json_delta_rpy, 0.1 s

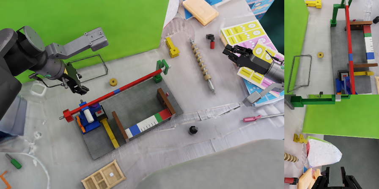R 430 -347 168, 78 62 -3, 3 2 100, 23. L 451 141 216, 3 -26 -96, -99 -13 0, 41. Camera 117 64 928, 32 -11 -94, -32 -95 0

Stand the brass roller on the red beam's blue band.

{"right": {"grip": 0.32}, "left": {"position": {"x": 2.7, "y": -2.9, "z": -1.3}, "rotation": {"roll": -0.4, "pitch": 0.1, "yaw": 0.1}}}
